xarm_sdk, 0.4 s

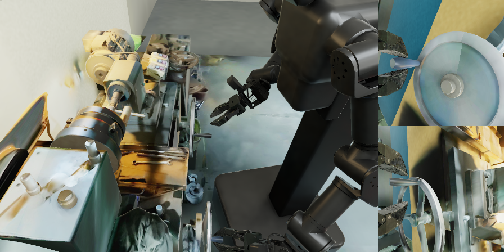R 236 -167 12, 74 -12 -66, -24 -97 -9, 53. L 325 297 -159, 76 -48 -45, -20 -82 53, 24. Camera 516 666 790, -15 -71 -68, -98 19 2
right.set_servo_cartesian([235.9, -166.8, 11.7, -172.4, -48.1, -19.4])
right.set_gripper_position(472)
left.set_servo_cartesian([324.7, 297.0, -158.8, 130.0, -46.0, 26.8])
left.set_gripper_position(214)

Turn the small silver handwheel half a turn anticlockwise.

right.set_servo_cartesian([236.1, -166.9, 11.7, -172.5, -48.0, -19.3])
right.set_gripper_position(480)
left.set_servo_cartesian([319.6, 275.5, -151.9, 119.1, -40.9, 36.2])
left.set_gripper_position(120)
